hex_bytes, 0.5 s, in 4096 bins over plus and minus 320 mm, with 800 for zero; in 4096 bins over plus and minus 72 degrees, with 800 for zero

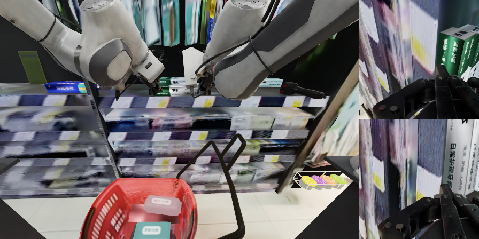R 92 153 562, -12 71 69, -6 -70 71, 0. L -88 151 560, 21 69 69, -3 -71 71, 1. Camera 198, 0 47 88, 100 -1 0

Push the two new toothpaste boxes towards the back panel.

7FF8057FD8038067FEFC98057FF8058047FE7FDFE7
